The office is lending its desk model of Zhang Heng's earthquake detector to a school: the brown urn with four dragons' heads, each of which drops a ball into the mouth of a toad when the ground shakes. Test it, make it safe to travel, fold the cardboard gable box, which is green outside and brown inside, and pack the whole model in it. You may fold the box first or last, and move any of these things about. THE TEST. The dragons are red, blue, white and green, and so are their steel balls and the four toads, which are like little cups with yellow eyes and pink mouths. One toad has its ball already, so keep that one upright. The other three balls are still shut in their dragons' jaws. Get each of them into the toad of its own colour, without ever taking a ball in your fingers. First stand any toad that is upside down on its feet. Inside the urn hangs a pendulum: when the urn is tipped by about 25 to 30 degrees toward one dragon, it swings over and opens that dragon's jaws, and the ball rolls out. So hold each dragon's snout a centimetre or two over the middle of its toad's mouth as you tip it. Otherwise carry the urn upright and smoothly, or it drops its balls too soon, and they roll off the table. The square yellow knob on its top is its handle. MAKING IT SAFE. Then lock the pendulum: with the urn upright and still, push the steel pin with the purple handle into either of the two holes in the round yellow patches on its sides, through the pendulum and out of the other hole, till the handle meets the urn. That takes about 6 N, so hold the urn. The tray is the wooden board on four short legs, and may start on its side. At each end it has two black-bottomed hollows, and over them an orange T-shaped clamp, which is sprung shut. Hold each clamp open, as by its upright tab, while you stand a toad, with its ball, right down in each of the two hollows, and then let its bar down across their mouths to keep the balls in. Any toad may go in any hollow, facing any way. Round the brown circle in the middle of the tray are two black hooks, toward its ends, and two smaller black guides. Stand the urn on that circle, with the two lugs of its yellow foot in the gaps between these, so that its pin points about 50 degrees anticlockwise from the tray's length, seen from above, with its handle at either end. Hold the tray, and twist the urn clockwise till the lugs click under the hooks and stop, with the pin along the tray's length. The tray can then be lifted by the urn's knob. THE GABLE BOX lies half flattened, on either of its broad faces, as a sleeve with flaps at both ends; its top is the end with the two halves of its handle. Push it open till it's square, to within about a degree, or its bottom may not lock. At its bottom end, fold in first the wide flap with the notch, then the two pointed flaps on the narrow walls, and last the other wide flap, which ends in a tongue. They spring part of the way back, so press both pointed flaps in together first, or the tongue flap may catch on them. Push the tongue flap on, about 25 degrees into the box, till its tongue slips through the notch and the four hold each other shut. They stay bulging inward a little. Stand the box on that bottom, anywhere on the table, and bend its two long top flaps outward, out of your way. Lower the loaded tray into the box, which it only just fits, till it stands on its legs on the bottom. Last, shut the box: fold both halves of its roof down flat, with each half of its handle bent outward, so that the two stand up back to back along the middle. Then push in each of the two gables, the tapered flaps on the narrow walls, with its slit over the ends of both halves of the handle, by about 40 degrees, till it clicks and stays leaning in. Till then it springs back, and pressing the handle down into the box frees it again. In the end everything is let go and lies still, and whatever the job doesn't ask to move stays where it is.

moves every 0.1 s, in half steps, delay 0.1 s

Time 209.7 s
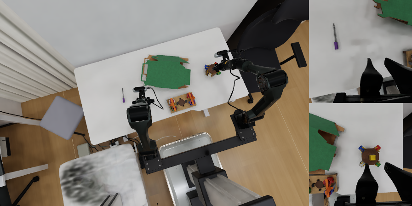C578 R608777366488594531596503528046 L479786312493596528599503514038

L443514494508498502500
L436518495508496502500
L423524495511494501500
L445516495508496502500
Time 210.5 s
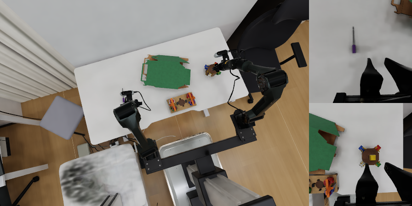C578 R608777366488594531596504528046 L459793311491591540598502517038

L448510507512498503500
L454508505510498502500
L455508506509500504500
L459506503509500504500
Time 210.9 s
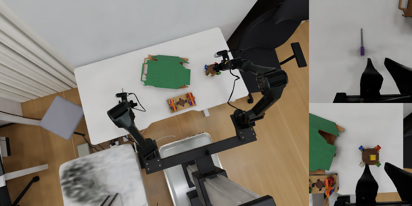C578 R608777366488594531596504528046 L451796311490588547598501518038

L467504505506500505500
L472502503505498504500
L474502504503498503500
L475502502504498502500
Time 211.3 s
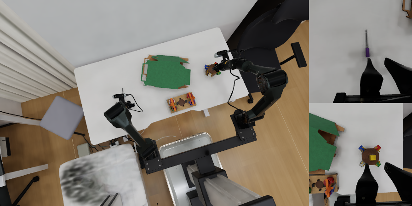C578 R608777366488594531596504528046 L447798311489586550598502518038

L475502502504498502500
L475500502504498502500
L481498502
L487496500
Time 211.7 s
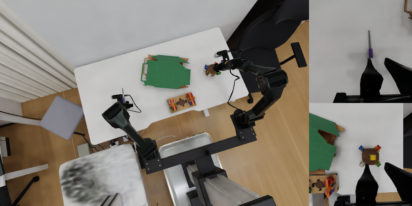C578 R608777366488594531596504528046 L444799311489584553598501518038

L491496500
L491496500
L491496500
L491496500
L494498499
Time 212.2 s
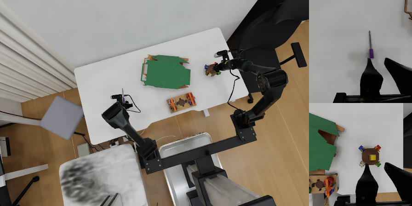C578 R608777366488594531596504528046 L443798312489584553598501518038

L495498497
L496498498
L496498500
L497496501
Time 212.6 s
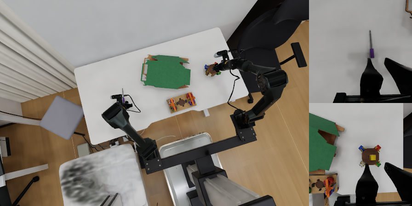C578 R608777366488594531596504528046 L443799311489584552598502518038

L497496501
L497496501
hold
hold
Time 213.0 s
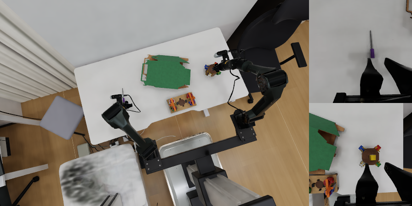C578 R608777366488594531596504528046 L443798311488584552598502518038

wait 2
R499526513 L499520513
R495554526 L498540523
R493558530 L497548525500498500500
R494546528 L503550521
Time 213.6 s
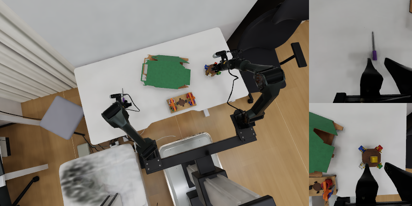C578 R607782368488595529596504528046 L441801313487584553598503520038

R494534523 L506546520
R494518517 L507540519
R498508510 L506534516
R497500507504500500460 L507524510
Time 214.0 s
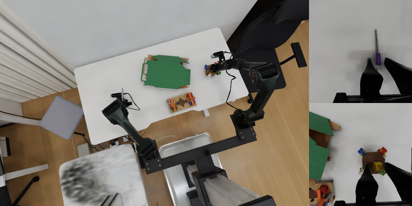C578 R607788370488595529596504527046 L440807316486584552598503521038

R497498505504500500460 L508514506
R499496506504500500470 L509510504
R500498504502500501482 L509508504
R500498504502500501482 L509508504
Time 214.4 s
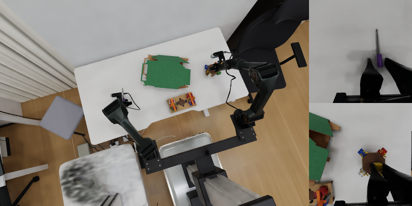C578 R607789371488595530596503528019 L440808317486584552598503521038

R498498504502500501482 L510510502
L508508502500502500463
L504504500500500500463
L503504497500500500478
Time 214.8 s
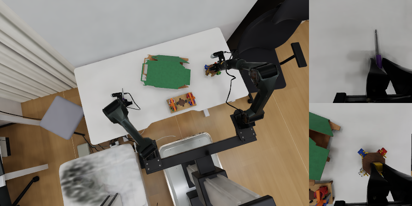C578 R607789371488595530596503528019 L441809318487584553598503520018

L503504497498500499489
L504504495498500499489
L503504495498500499489
L503504495
L502504496
L502504496
L502504496
R500478500 L502504496
R500460500 L502504496
R501452498 L502504496
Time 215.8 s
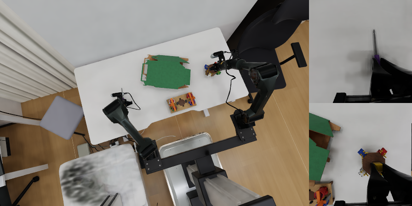C578 R606788371488595530596503528019 L441809318486584553598503521012

R500458500 L502492496
R498468504 L502482496
R500478504 L502476496
R500480504 L500476500
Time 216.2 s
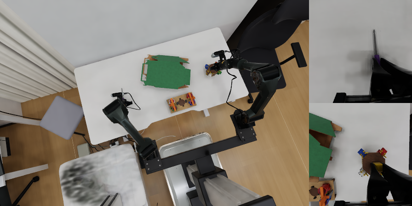C578 R606785370488595529596504528019 L441809317487584553598503520012

R499478506 L498472504
R499478506 L494466508
R499482506 L493462510
R500490504 L492460512505500503490
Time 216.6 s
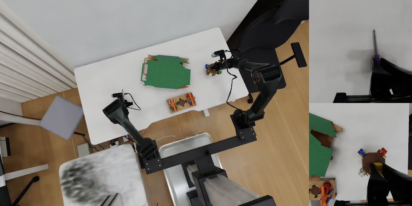C578 R606784370488595530596504528019 L442808316488585550598502520013

R501494503 L491460514505500503490
L491464514505500503490
L492470512505498503490
L492474512507498503490
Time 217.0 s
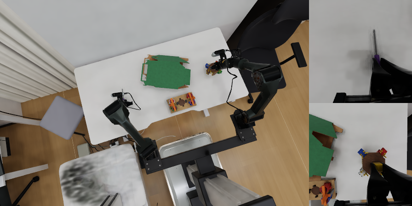C578 R606783371488595530596503528019 L442806316488586550598502520013

L492476512507498503490
L490476513507500503490
L488474516507500503490
L491478516507500503490
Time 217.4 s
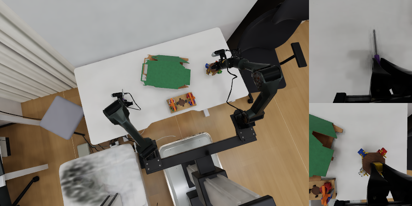C578 R606783371488595530596503528019 L442805316488586550598502520013

L493486510
L496494505
L499496502
L499498502
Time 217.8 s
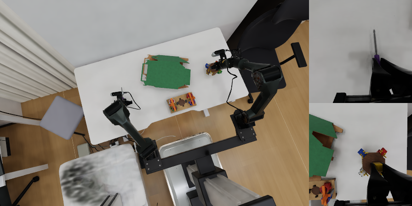C578 R606783371488595530596503528019 L442803317487584553598503520013

hold
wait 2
R480492482498494499490 L524494496489506504490
R458484461498488499490 L546486490481514509490
R455484455496486498490 L552486489478516510490
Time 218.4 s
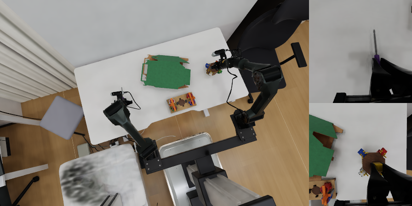C578 R606781371488594531596503528019 L443801318487585552598504518013

R445488442495482497490 L558486485475518511490
R443488432493480497490 L564486481471520511490
R451492438493484497490 L558488480473518510490
R451490438495482497490 L565486479473518505490
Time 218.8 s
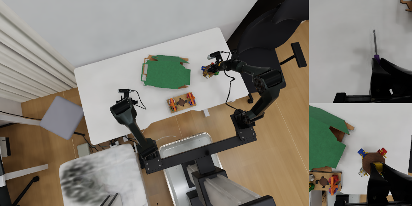C578 R597777363485595529593503538019 L453798317487590542599512506013

R450488437495482497490 L572482478472520504490
R454490441496482498490 L567484478474518504490
R454490441497482497490 L573482476474520499490
R453490439497482497490 L578482474475520493490
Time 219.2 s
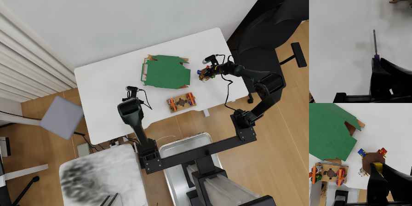C578 R589774355483595527589503546019 L464794316488594532598516492013

R453490439497482497490 L580480475474520490490
R452490436496482498490 L582478476476520485490
R452490436496482498490 L586476480476520480490
R455490440496482498490 L585474487480518477490
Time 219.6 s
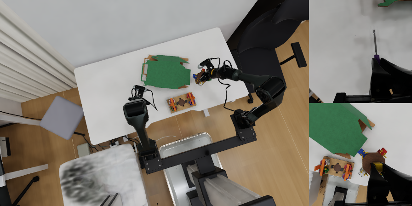C578 R581770347480595525584503555019 L476790313495598521597509480013

R451488438499480497490 L585474487481516474490
R449486435499478497490 L588474486483516470490
R456488442499482497490 L576476489485514471490
R453486443500482500490 L576476489486512469490
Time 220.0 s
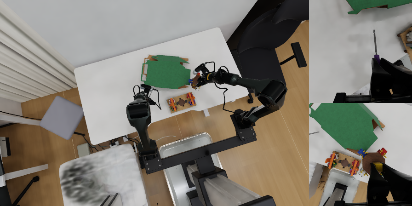C578 R573767338478595523577503563019 L488787312509599512596495471013

R446484440502480501490 L576474489487512466490
R451484449501482503490 L569476490490510469490
R469490468502488501490 L575474490491510463490
R485496484 L581472491489510457490
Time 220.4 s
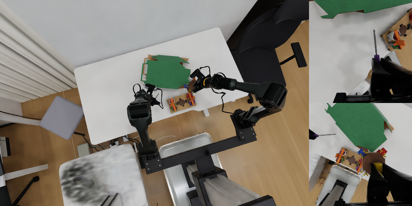C578 R566765330474594522571503571019 L498784310525597505592478467013

R494500493 L588470490489510451490
R498502495 L590472486489510448490
R500502496 L587474483489508447490
R497502497 L584474486490506445490
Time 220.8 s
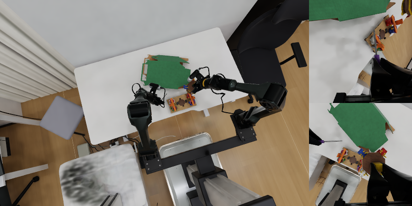C578 R565764329474594522570503571019 L509780309547588500583456465013

R499502497 L581472487493504444490
R499502497 L579472490493502444490
L555478495496502461490
L549480494497500463490
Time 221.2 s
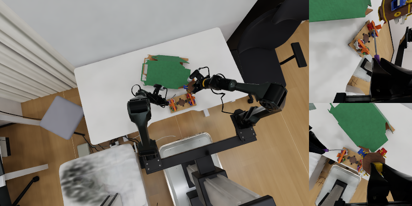C578 R565764329474594522570502571019 L520777307568573496568435466013

L546480495497500463490
L549480494495500463490
L538484493496500472490
L534484494498500475490
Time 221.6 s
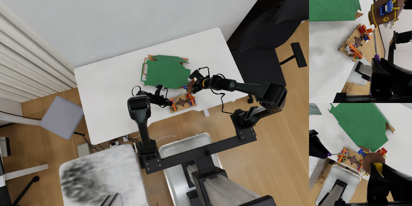C578 R565764329474594522570502572019 L526776307578562496557425467013

L532484493497500477490
L533486491497500477490
L532486488497502477490
L532486488497502477490
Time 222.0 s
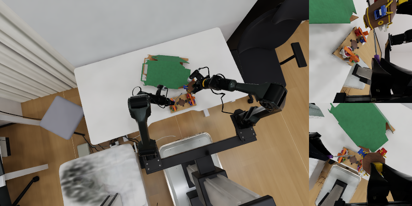C578 R565764329474594522570502572019 L529775307583556497552421467013

L532486488497502477490
L529486489495500478490
L523488489495500482490
L518490490495500487490
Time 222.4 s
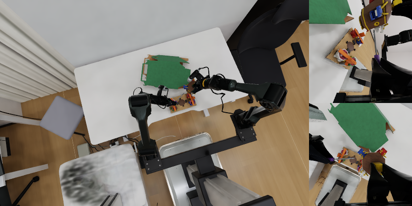C578 R565764329474594522570502572019 L532774307587550497546418467013

L513492491496502489490
L513492491498502490490
L512492492498502490490
L512494492498502490490
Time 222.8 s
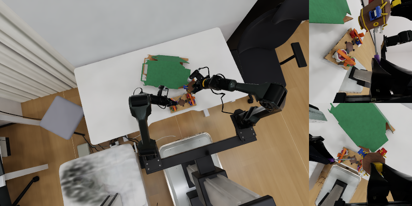C578 R565764329474594522570502572019 L533774307588548497545417468013

L510494493497502492490
L506496496
hold
hold
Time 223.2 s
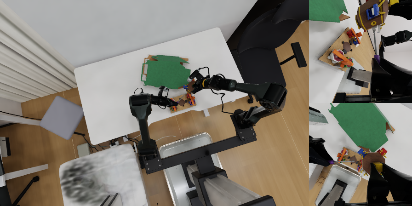C578 R565764329474594522570502572019 L534773306589545496542415468013

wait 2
L505500504
L509500509504500502490
L513500510
L513502515
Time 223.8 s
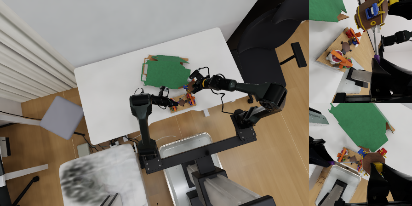C578 R565764329474594522570502572019 L535773306589544496541414468013

L511502518505500504490
L511504518505500504490
L506504516
L501504512
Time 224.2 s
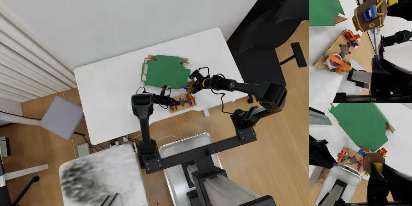C578 R565764329474594522570502572019 L538772307589544496540415466013

L498506510
L498506510
L496506509
L496506509
L497504505
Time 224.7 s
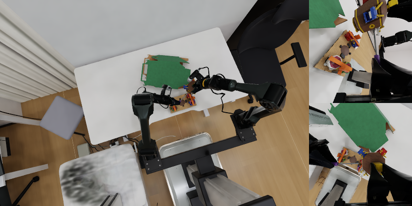C578 R565764329474594522570502572019 L538773308589545496541415466013

L498502504
hold
hold
hold
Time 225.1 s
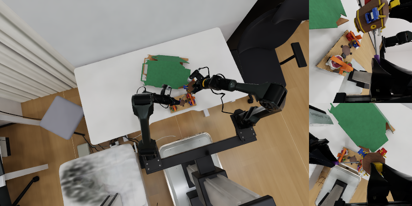C578 R565764329474594522570502572019 L538773308589546496542416466013

L501500503
L503502503
L506500505
L510500507
L511500509
L511502509
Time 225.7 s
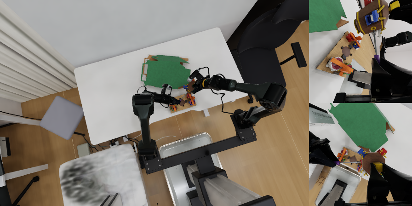C578 R565764329474594522570502572019 L539773310589546497542416466013

R495500496499500502490 L510500511
R491498491 L511498514500498500490
R487498490498498504490 L510496516501496498490
R486498487 L511494518
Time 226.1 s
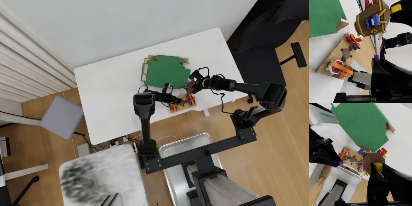C578 R564764329474594522569503572019 L540773311589546497543416466013

R489498491 L513494519
R493500492 L515496520
R494500493 L514496522
R496502494 L515496520
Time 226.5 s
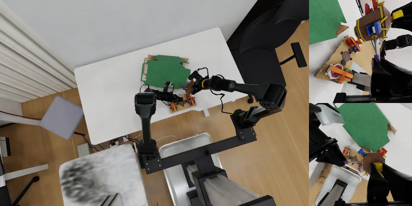C578 R563764328473594522568503573019 L542773314589546498542416466013

R496502494 L515496520
R497502497 L515496520
R497502497 L515496520
R497500497498502504490 L515496520
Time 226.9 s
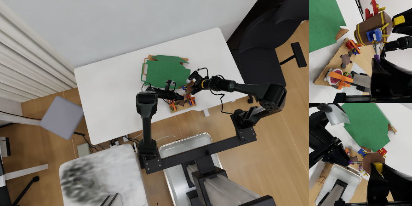C578 R563764328473594521569503573019 L545773316589546497542416466013

L515496520
L515496520
L515496520
L516496518
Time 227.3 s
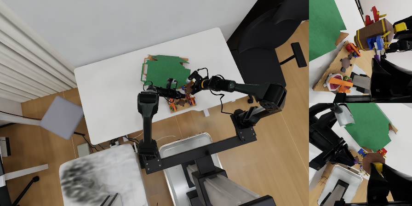C578 R562764327472594521569505572019 L547773319589546498543416466013

L516496518
L515494520
L516492523
L515492525
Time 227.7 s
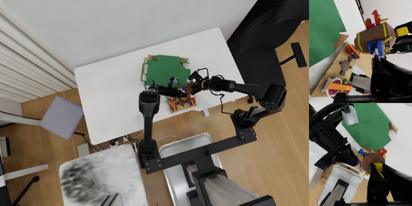C578 R562764327472594521569505572019 L550773321589546497543416467013

R498498499 L516492523
L514492522505498498490
L513492519
R494498495 L512488521505496498490
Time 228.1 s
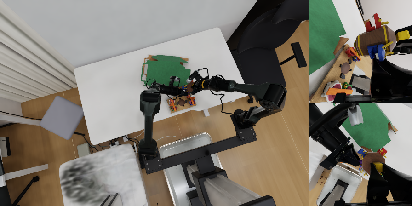C578 R563764327473594521569504572019 L551773323589546497543416467013

R488496492499498502490 L513486524503496497490
R485496489 L513486528503494497490
R482496487497496505490 L514484531506494496490
R479494488499496506490 L513482530506492496490
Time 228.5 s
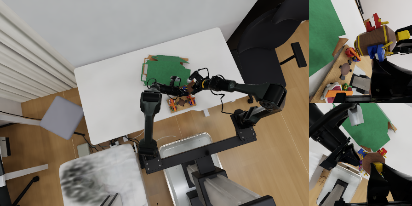C578 R564764327474594521570504572019 L552774323589546496542416466013

R479494488499496506490 L511482529505492498490
R479494488499496506490 L509484528503492497490
R479494488499496506490 L509484528503492497490
R477494487499496506490 L511482529505492498490
R479494488499496506490 L511482529505492498490
R479494488499496506490 L509484528505492498490
R477494487499496506490 L509484528505492498490
R477494487499496506490 L509482528506492496490
R479494488499496506490 L509482528506492496490
R479494488499496506490 L509484528505492498490
R479494488499496506490 L508484530505492498490
R483496490 L507486523503494497490
R486496491500498504490 L507488519503496497490
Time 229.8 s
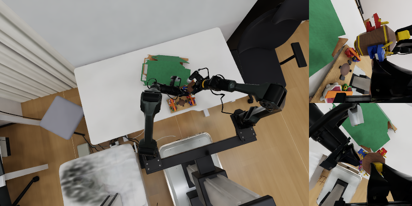C578 R564764328474594521570504572019 L552774323589546496542416467013

R487498494 L504490515
R491498496499500502490 L502492510503498499490
R495500497 L500496504
R496500498 L497498501500500500490
L497498501500500500516
L499496502500498500516
L498496504502498501512
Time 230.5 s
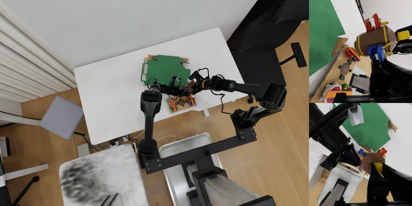C578 R564765327473594520570505571019 L552774323589546496542416467021

R500500504 L498498504
R502500505 L498498504
R502500505 L499498502
R503500503
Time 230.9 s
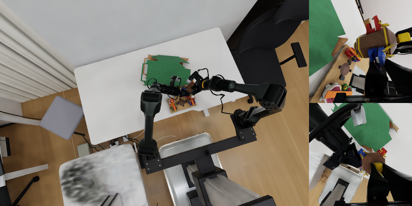C578 R563764326473594520569505572019 L552774323589546496542416467027

hold
L479498479
L458498457
L457498454
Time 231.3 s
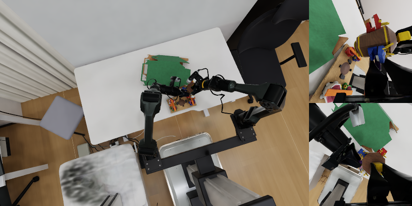C578 R563764327472594520569505572019 L551774321588547497543416467027

L456500453502506505507
L456500451505512513507
L462502449508520526500
L464508455511524534500
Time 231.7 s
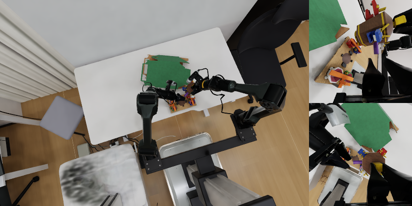C578 R563764327472594520569505572019 L544773314586551496546419465033

L468510459513524539500
L471510458512526541500
L472510456514526542500
L471510458514526542500
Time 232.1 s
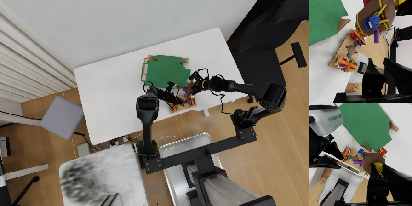C578 R563765327472594520569505572019 L540773309573568491556433451033

L468510459517524541500
L467510461517524541500
L467510461519524540500
L467510463520524538500
